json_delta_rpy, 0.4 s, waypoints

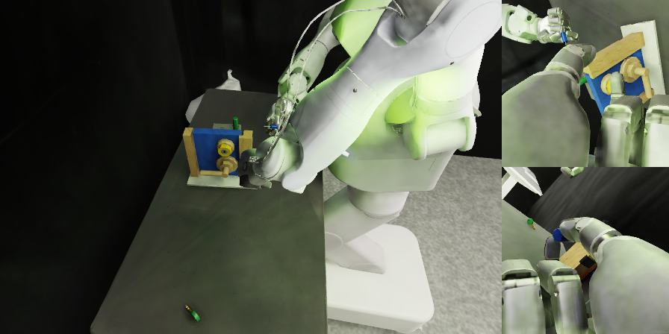R 321 -66 213, 0 97 24, -14 -24 96, 9, tips -46 -82 194, -44 -98 194, -29 -73 101, -9 -76 96, 11 -84 87. L 349 186 284, -36 -60 -72, 89 1 -45, 31, tips -46 76 196, -45 116 195, -23 80 98, -2 81 92, 15 86 84. Camera 364 727 826, 4 -70 -72, -100 -5 0

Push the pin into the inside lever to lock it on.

{"right": {"position": {"x": 64.0, "y": -25.7, "z": -99.6}, "rotation": {"roll": -12.6, "pitch": 12.7, "yaw": -23.0}, "grip": 0.00, "thumb": {"thumb_x": -0.1, "thumb_y": 0.1, "thumb_z": 0.1}, "index": {"index_x": -0.3, "index_y": -0.8, "index_z": 0.4}}, "left": {"position": {"x": 0.1, "y": 0.1, "z": 0.0}, "grip": 0.36, "thumb": {"thumb_x": 0.0, "thumb_y": 0.1, "thumb_z": 0.0}, "index": {"index_x": 0.1, "index_y": -0.2, "index_z": 0.0}, "middle": {"middle_x": -0.1, "middle_y": 0.1, "middle_z": -0.1}}}
